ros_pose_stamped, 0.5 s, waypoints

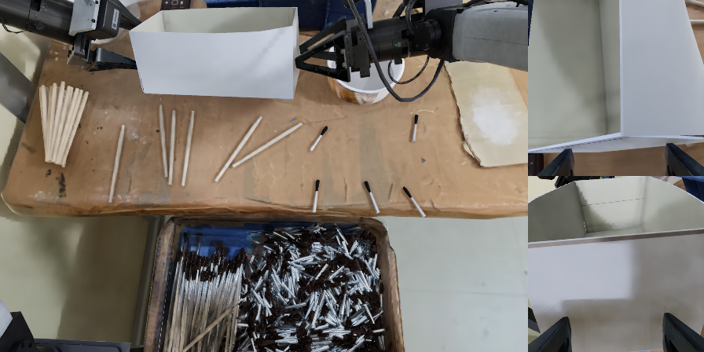R 451 -29 106, -2 97 -26, 85 -12 -51, 59. L 465 235 103, 14 -79 -60, -94 8 -32, 58. Camera 59 10 553, 39 4 -92, 4 -100 -2
right_pose: {position: {x: 0.4511, y: -0.0288, z: 0.1062}, orientation: {x: -0.691, y: -0.390, z: -0.290, w: 0.536}}
right_gripper: {position: 0.0589}
left_pose: {position: {x: 0.4648, y: 0.2355, z: 0.1031}, orientation: {x: 0.553, y: -0.704, z: 0.394, w: 0.209}}
left_gripper: {position: 0.0577}

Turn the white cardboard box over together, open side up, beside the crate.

right_pose: {position: {x: 0.4730, y: 0.0003, z: 0.0810}, orientation: {x: -0.693, y: -0.568, z: -0.315, w: 0.314}}
right_gripper: {position: 0.0594}
left_pose: {position: {x: 0.4731, y: 0.2389, z: 0.0772}, orientation: {x: 0.524, y: -0.737, z: 0.416, w: 0.093}}
left_gripper: {position: 0.0587}
